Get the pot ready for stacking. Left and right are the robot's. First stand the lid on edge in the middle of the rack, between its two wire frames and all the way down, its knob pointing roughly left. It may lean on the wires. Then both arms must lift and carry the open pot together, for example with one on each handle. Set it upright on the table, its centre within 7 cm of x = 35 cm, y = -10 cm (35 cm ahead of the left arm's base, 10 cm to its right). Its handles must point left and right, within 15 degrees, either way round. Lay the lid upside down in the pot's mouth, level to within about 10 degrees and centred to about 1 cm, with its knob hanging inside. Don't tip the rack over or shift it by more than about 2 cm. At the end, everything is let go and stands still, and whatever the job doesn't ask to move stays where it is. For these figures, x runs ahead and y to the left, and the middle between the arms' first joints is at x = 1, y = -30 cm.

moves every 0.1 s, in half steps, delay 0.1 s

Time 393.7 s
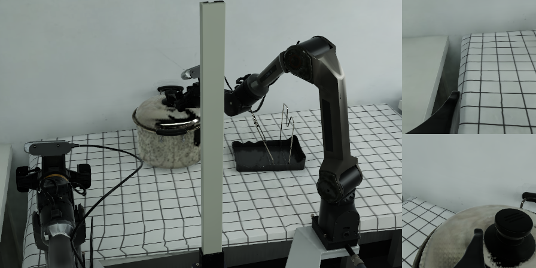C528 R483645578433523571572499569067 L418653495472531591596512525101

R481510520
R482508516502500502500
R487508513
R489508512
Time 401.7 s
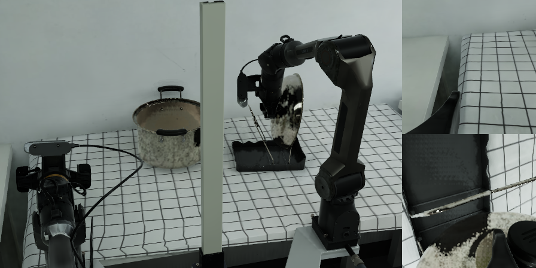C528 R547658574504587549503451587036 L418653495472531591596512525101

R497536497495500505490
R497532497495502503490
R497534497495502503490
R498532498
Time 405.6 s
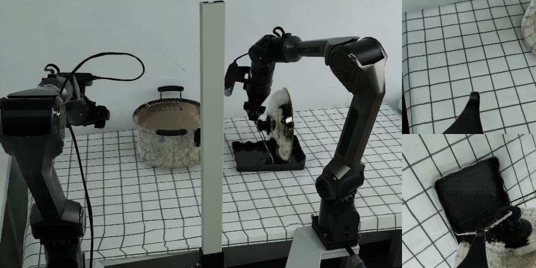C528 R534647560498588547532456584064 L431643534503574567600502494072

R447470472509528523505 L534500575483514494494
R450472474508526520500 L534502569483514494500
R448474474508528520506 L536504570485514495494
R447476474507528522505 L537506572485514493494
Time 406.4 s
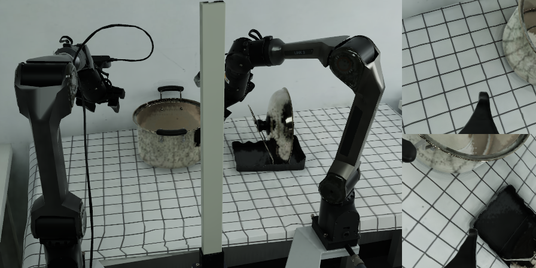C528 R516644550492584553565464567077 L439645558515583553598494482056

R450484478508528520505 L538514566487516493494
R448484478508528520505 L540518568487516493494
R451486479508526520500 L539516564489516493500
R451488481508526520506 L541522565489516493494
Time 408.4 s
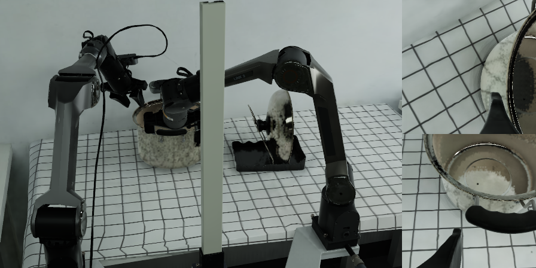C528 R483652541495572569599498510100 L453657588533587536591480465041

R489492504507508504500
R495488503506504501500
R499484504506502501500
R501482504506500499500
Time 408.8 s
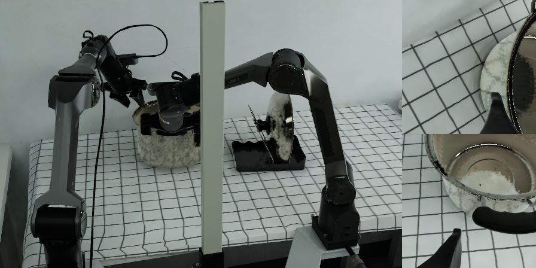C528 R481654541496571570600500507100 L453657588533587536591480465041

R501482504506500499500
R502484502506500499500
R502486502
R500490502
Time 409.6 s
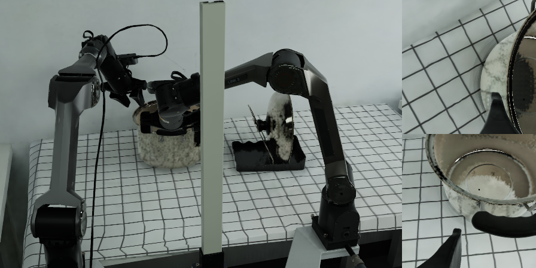C528 R482652542496569572600499506100 L453657588533587536591480465041

hold
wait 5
R501516515 L506518510
R501526525 L513532517502502500500
R500534529498500502500 L516538520
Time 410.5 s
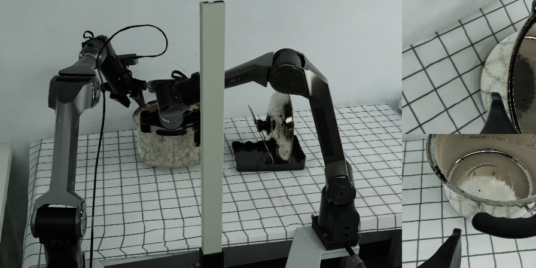C528 R481651543495569572600500506100 L454659588533588536591480465041

R500540527 L514532520
R501542523 L512522519506500501500
R500540518 L510516519506500499500
R500538516 L509514516506500499500
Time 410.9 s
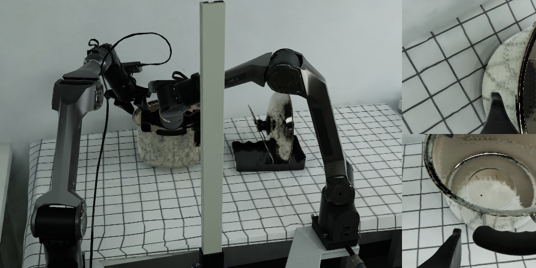C528 R481654547495569572600502506100 L456664591533587536591481464041

R503536515 L507514514
R503534513497500497500 L508514512
R503532513 L508514512504502501500
R503532513 L507512514
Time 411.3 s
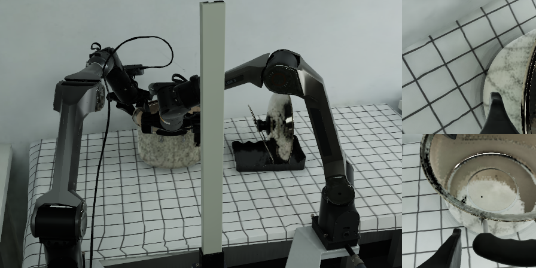C528 R481657549495569572600502505100 L457667592533587536591481463041

R502530511 L506506512
R501526506 L504502509
R501524504497500497460 L503498507504500499460
R502522502497500497460 L503498507504498499460
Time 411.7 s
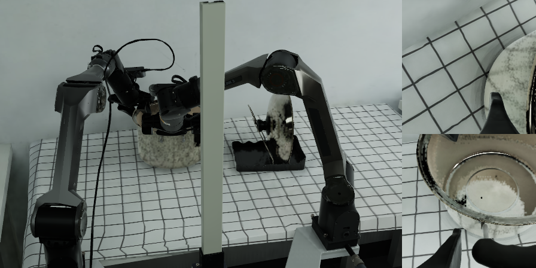C528 R481658550495570572600502505086 L457669592533587536591481462026

R502520502497498497460 L501498506504498499474
R502520502497498497460 L503498503502500500490
R502520502497500497460 L503498503502500500490
R503518503498500498460 L503498503502500498490
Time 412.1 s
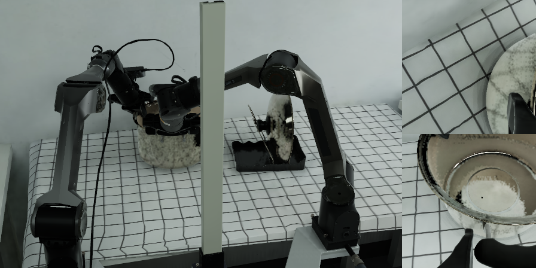C528 R481658550495570572600502505081 L457669593533587537591482462011

R505518503 L503498503
R505518503 L503498503
R503516503
R503516503
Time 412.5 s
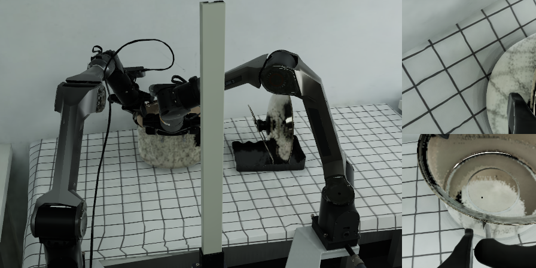C528 R481658550495569572600502505081 L457669593533587537591482462011

R504516501
R504516501
R504516501
R504516501
R502494500 L500484500500498500490
R500474500500498500490 L498468498
R500456492500488500490 L482452480500486500490
R498440483500476500490 L466436461500476500490
R497440479502464500490 L449434443502464498490
R497446479504458501490 L442434438504458499490
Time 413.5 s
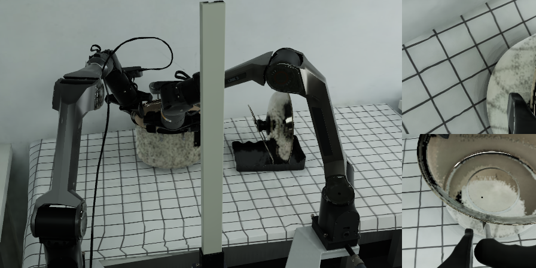C528 R481654547489571569599502514081 L453666588529588538594481471011

R495458485506466501490 L453446453506466499490
R494466488506466501490 L454454451506466499490
R494470488506462499490 L451458444506462499490
R497472493506468499490 L459458454507466497490
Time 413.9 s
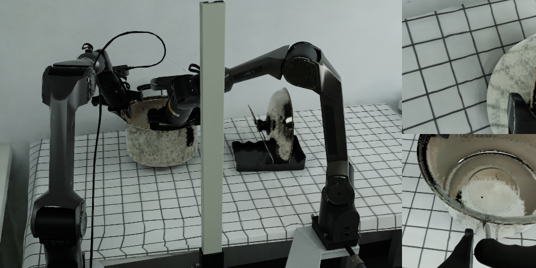C528 R481651544476571566595502532081 L446663578521587544598482489011

R495474495506466499490 L458462451506464499490
R493478494506460501490 L457466443506462499490
R495480497506468501490 L465468453506468499490
R492482498506466501490 L464470449506466499490
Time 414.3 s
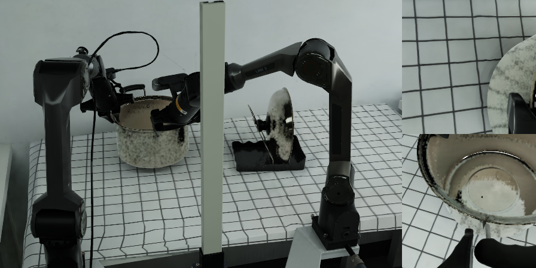C528 R480650542464571560587502550081 L439661570511587548598483508011

R492482498506462501490 L460470440506462499490
R494482499504470501490 L470472452504470499490
R490482500504468501490 L469472448504468499490
R489482502504462501490 L466472441506462499490
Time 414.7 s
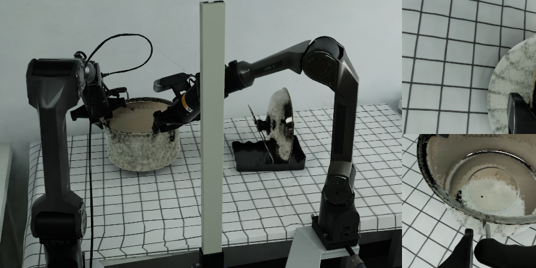C528 R479650542454571553577502564081 L434661561503587550595483525011

R483482502506454501490 L461474428506454499490
R480484506506452501490 L461472426506452499490
R478484507504454501490 L465474429508452502490
R477486509504452501490 L467474429508452502490
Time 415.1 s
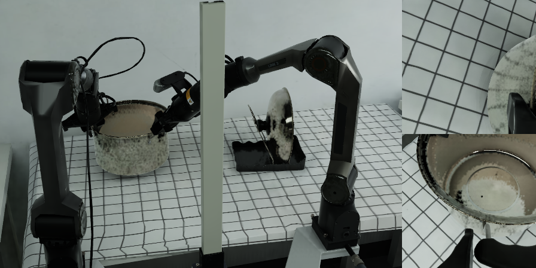C528 R476650542442571539557501582081 L428661549490587549585482549011

R469486511503452503490 L466472431508452502490
R462486512503452505490 L462472432506452501490
R456488513503452505490 L464474434508452502490
R454488514503450505490 L467476439507452504490
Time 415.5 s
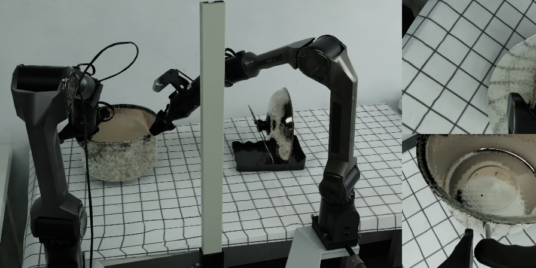C528 R471650543433572519529502596081 L423661535475587543566483573011

R449492515505450505490 L470480444509452504490
R447496517505452505490 L471484446509452504490
R446504514505456505490 L472492453509456506490
R450508513503462505490 L473494463511462507490
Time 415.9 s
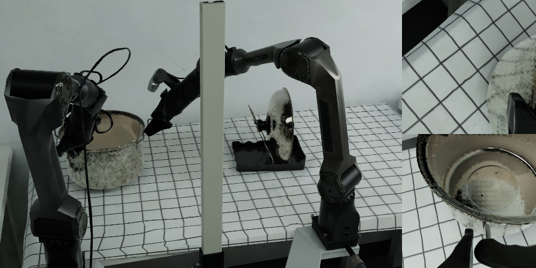C528 R465652545430572502505503600081 L420663525465587536547483587011

R459506511503470505490 L477492474511470507490
R472506508503482507490 L482492490508482508490
R482506506503492507490 L485492503508492508490
R487506505503498505490 L485492511508498508490
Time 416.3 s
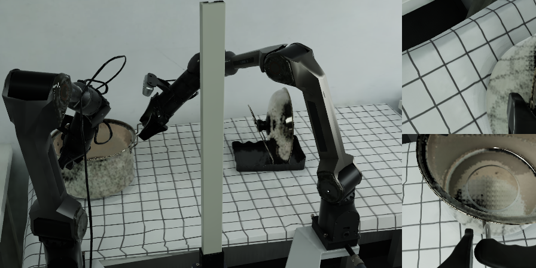C528 R461656546430571492492503600081 L419666520461586532535482592011

R488506506 L485494513508500508490
R490506506 L486496515508500508490
R490506506503500505490 L486494515506500510490
R491510504 L487496513506500510490
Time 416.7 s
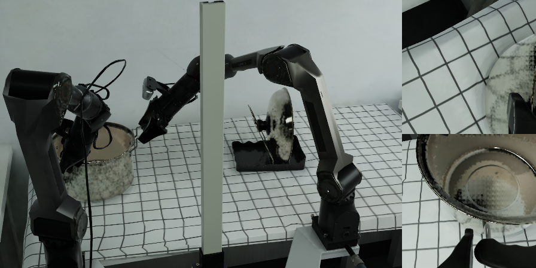C528 R460658546430571492491502600081 L419668520460586533534480592011

R491508502 L487496511504502509490
R492508500 L488496510503502507490
R492508498 L488496508501502506490
R492508498 L488496508501502506490
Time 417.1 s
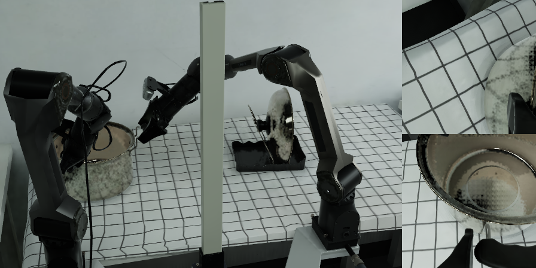C528 R460658547429570492490502600081 L419668521459585534534479592011

R492508498 L488496508501502506490
R492508498 L488496508501502506490
R494508499 L488496506501502506490
R494506499 L491496504501502506490
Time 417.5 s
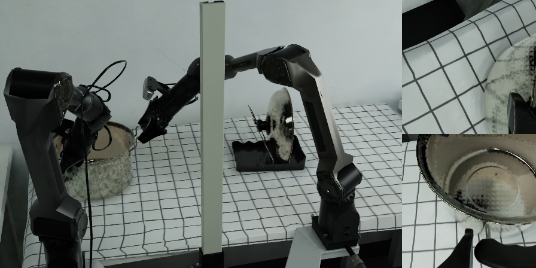C528 R460658547429570492491502600081 L418668521459584535534479592011

R495506497 L491496502
R495506495 L494496501
R495506495 L494498499
R497506495 L494498499
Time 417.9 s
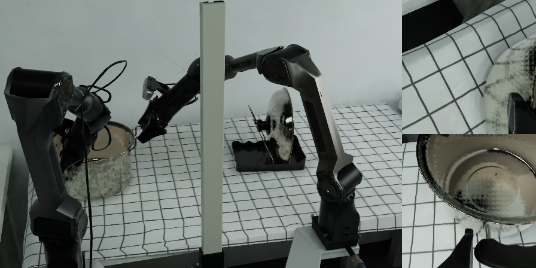C528 R460658547429570493492502600081 L418668522458584536535478591011

R497506495 L497498497
R497506493 L497498497
R497506495
R498506498
R499506496500500500520 L498500500500500500530
R499506496500500500520 L498500500498500500530
R499506496500500498517 L500500498500498500522
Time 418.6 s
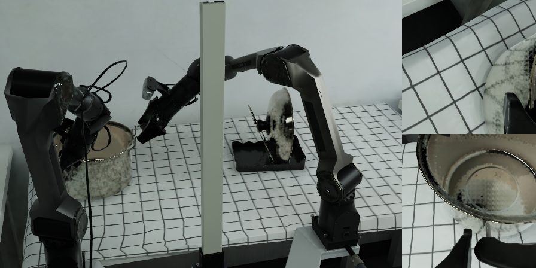C528 R460661547429570493493502600098 L418667523458583536537479590036

R497488495 L503502497
R497476497 L501504494498494498500
R498476500 L501504494
R498478500 L501502496
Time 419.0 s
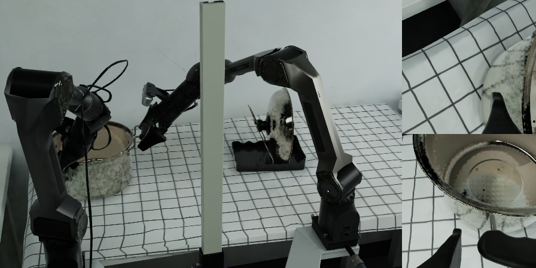C528 R460662547430571493492502600100 L418667523458583537537479590039

R498480502 L501504496
R498488502 L501504496
R520476500 L511484488
R541464501 L521462480
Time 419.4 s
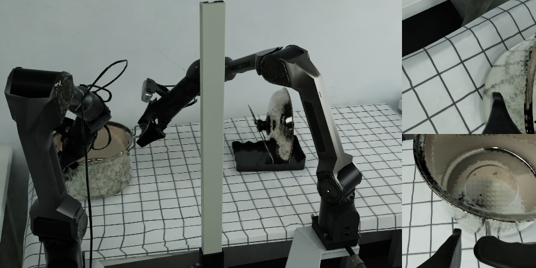C528 R460659547429570494492501600100 L418667522457583535536480591039

R565458502497510497495 L522452476502510500500
R582468510494522492495 L515450477505520503500
R576482509492524492500 L510460482505524503500
R578488509490530490492 L506472481505528505500
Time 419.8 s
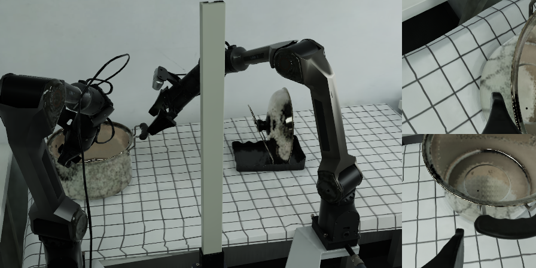C528 R470650548429571499500502600096 L421659519460582540542477588039

R582490510490534490492 L502480480503532505500
R570496510490530492500 L503488486503528505500
R571494514492534492493 L505486489505530505500
R578494516494538492493 L506484491509532506500
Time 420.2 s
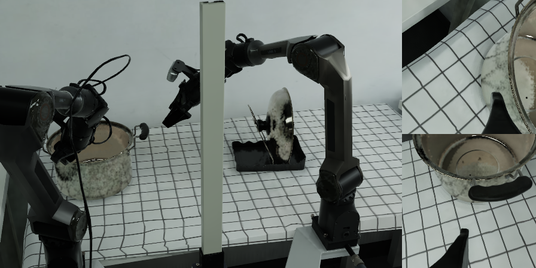C528 R481647548433574505515506599085 L422657516463581546554478581039

R569496513494534492500 L504486493507528506500
R571494514495534493493 L506486493509530506500
R577494515494536492493 L508484492509532506500
R569498513495532495500 L508486494509528506500
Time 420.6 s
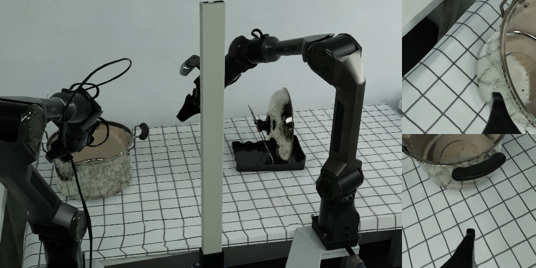C528 R494643550438577516535509593076 L422654514470578555568477569039

R573496512495536495493 L510484494511530507500
R580496510493538494493 L510482492510532508500
R567498511495532495500 L510484494511528507500
R574498510495534495493 L512484494510528508500
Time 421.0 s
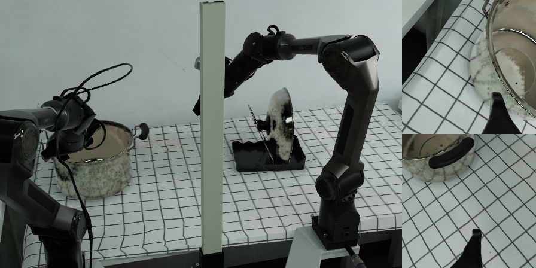C528 R504641551443578525551510586069 L423652513475575562578477559039

R580498508494536492493 L516482493512530509500
R569502503493530494500 L513484495512526509500
R573502504494532492493 L515482495514528509500
R580502502492536492493 L518480494516530512500
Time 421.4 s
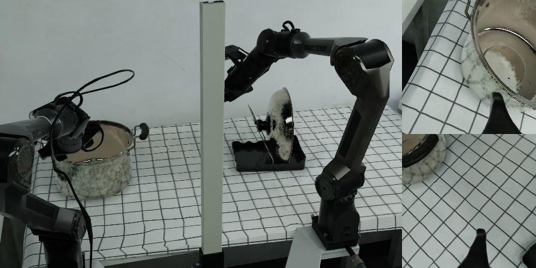C528 R514638552450580533565510576059 L425650511481571568586478547039

R567504501493532494500 L515484497512526509500
R573504502493534494492 L517484496514526511500
R580504502494536492493 L521480497516528512500
R566506500493530494500 L519484496514524511500
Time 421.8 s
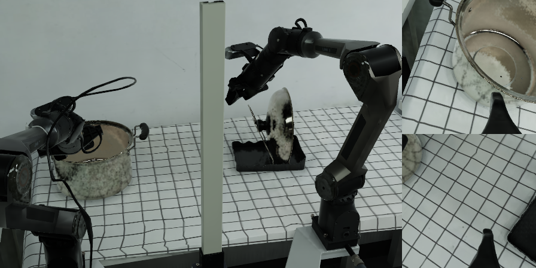C528 R526636553459582540578509562050 L427648510487566574592481533039

R572506500494532492493 L523482497516528512500
R580506502494536492493 L526480496520530513500
R564508500495530493500 L523484497516524512500
R569510501494534492493 L523482497518524512500
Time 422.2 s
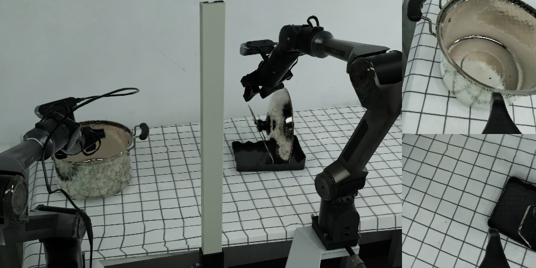C528 R537635553470584546589508544042 L431646508495559580597485517039

R577512503494538492493 L526480496519526515500
R561512501495530495500 L521482499517522514500
R559516503495530495493 L523482499517524514500
R556518505495528493494 L523482499517524514500
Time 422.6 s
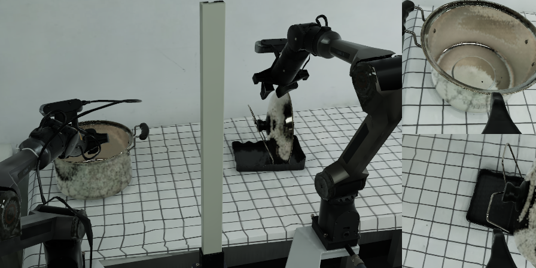C528 R546634554479585549595507530034 L433644507500555584599489508039

R560520505494528492500 L523482497519524515500
R554522506494526492493 L523484497518522512500
R544524506495522495493 L521486499515518507500
R536524506495518495500 L516488500513514507500
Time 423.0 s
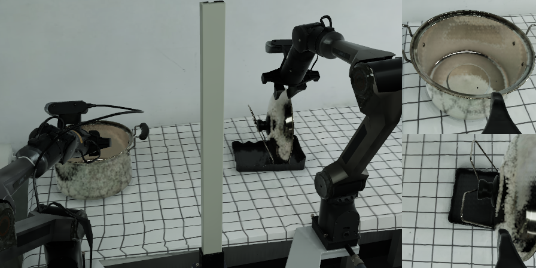C528 R554636555488586550599504516025 L436643507505550587600497496039

R529522507497514497500 L514488501511512505500
R525520508497512497500 L514488501511510505500
R523522507497510497500 L512488501512510503500
R521522507497510495500 L512488501512510503500
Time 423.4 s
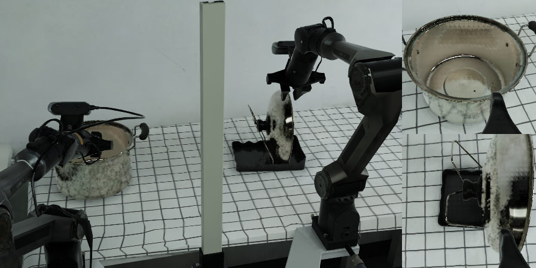C528 R558636555492586550600504509025 L437643506507548588600500492039

R521524509497510495500 L512488501511510505500
R517522508497508497500 L510488500510508502500
R511520507497504497500 L508490500508506502500
R505518505 L508490502506504499500
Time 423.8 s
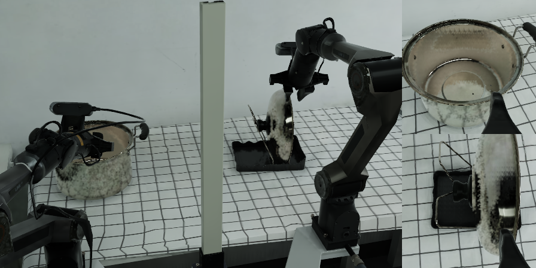C528 R560637556495586550600503505025 L438642506509546588599502489039

R503516505 L506492501506504499500
R503516505 L506492501506504499500
R503516505 L504494501506504499500
R503514505 L502496502
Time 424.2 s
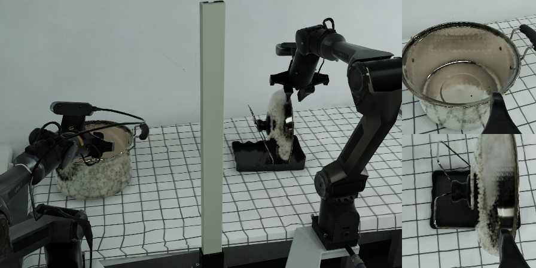C528 R560638556496587549600502505025 L439641506511544589599502487039

R501508504
R502504502
hold
hold
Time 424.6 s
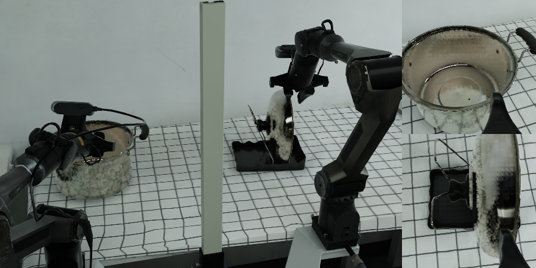C528 R560639556496587549600502505025 L439641506511543590599502487039

hold
hold
hold
R499510506
R500518510
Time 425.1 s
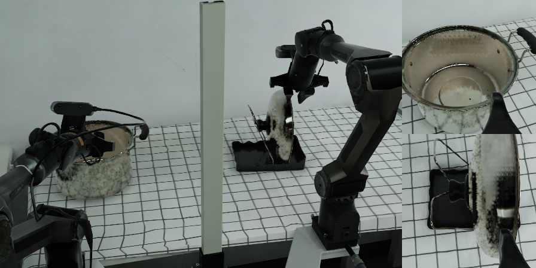C528 R560640556496587549600502505025 L439641506511543590599502487039

R499522512
R499520512
R500514510
R500514508502500498500
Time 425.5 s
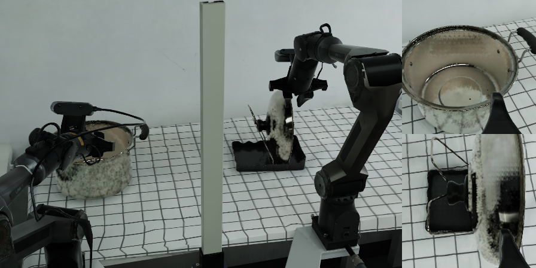C528 R560643558496587549600502504025 L439641506511543590599502487039

R500514508
R500514508
R498512508
R497508503
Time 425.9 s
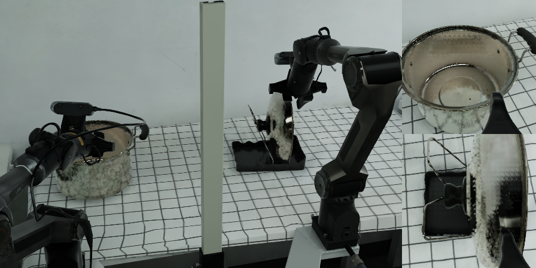C528 R560645560497586551600501505025 L439641506511543590599502487039

R500508500
R500510498
R500510498
R500510498
R501508496
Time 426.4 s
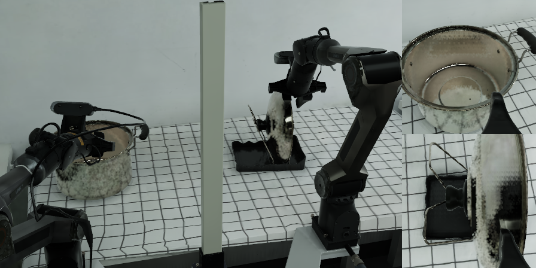C528 R560645560496586551600501505025 L439641506511543590599502487039

R501508496
R501508496
R501508496
R501508496496502499476
R501508496496502499476
R501508494497500497490
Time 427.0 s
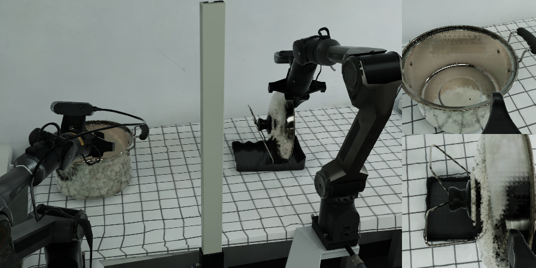C528 R560644561496585552600502504001 L439641506511543590599502487039

R501508494
R501508494
R501508494
R501508494
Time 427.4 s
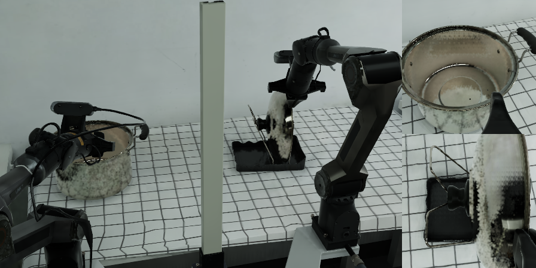C528 R560644561497585552600501504002 L439641506511543590599502487039

R502508492
R505500495496500501499
R507490495495500503499
R511474496498500508499
R511456496499500512499
R500426492510500510499
R486398489521500509499
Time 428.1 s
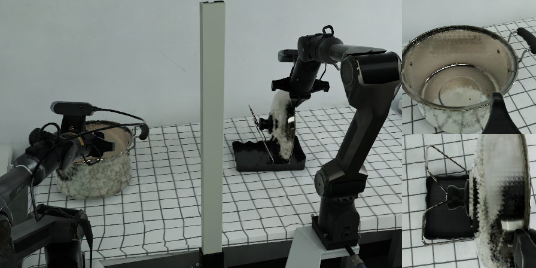C528 R562643559494588548600505503002 L439641506511543590599502487039

R472364486538500503499
R462336485554500498499
R469324483564498498499
R480322481567498501499
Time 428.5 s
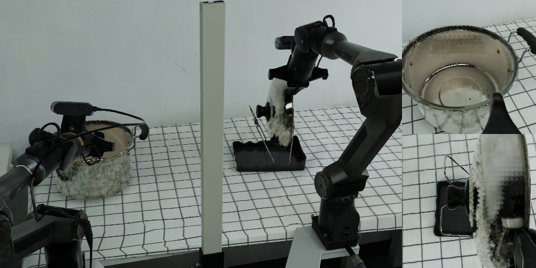C528 R557628555497579561600500506002 L439641506511543590599502487039

R479334483565490502499
R477344485561486501499
R463378492553474500499
R455406500543464499499
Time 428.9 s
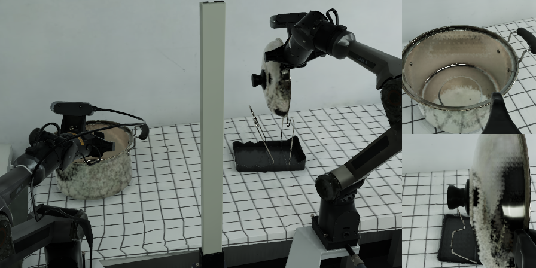C528 R553611553494561579599493513002 L439641506511543590599502487039

R444428504537456498499
R436440504536452496499
R430446503536450496499
R428446500538452496499
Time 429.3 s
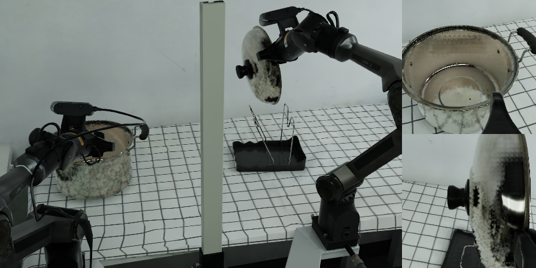C528 R544609555479553582593484534002 L439641506511543590599502487039

R426446500538452496499
R422448499538452496499
R418452498540452497499
R416456498540452497499
